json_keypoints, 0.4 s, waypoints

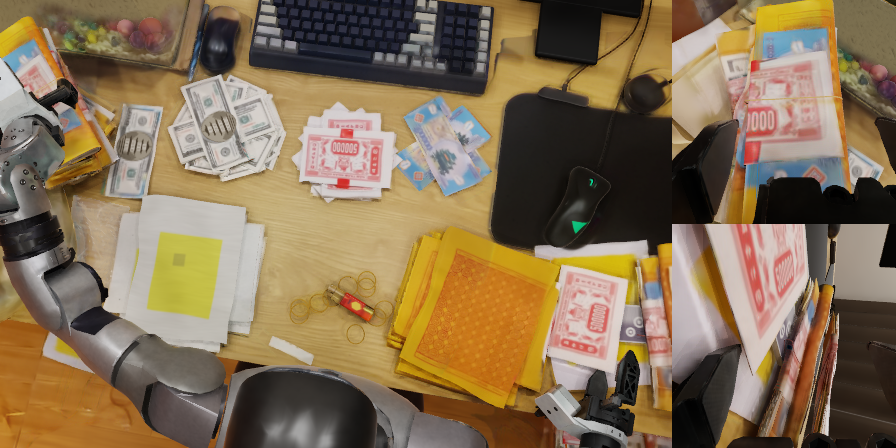R 137 -398 47, 92 -22 -31, 30 -8 95, 73. L 329 447 168, 59 46 -66, 65 -76 6, 81. Camera 80 -8 944, 20 4 -98, 19 -98 0
{"right": {"points": [25.8, -371.4, 84.3, 122.8, -394.1, 2.7, 150.7, -402.0, 91.5]}, "left": {"points": [257.4, 392.0, 247.8, 361.2, 408.3, 171.1, 296.2, 485.0, 165.5]}}

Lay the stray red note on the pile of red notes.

{"right": {"points": [30.7, -372.3, 83.5, 129.0, -394.5, 8.3, 153.0, -401.2, 78.8]}, "left": {"points": [257.4, 392.1, 247.8, 361.3, 408.3, 171.1, 296.0, 485.1, 165.3]}}
